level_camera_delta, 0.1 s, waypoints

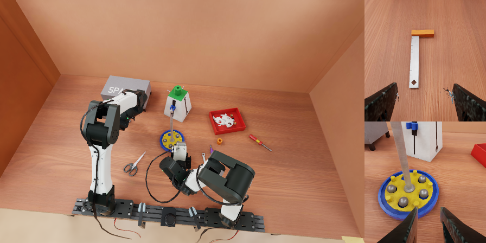R 8 852 403, 1 41 91, 100 -1 0, 27. L -321 840 547, -73 68 3, 5 1 100, 64. Camera 920, 2 83 55, 100 -2 0

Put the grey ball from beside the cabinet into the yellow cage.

R500501500500499499499 L546489552504504498511
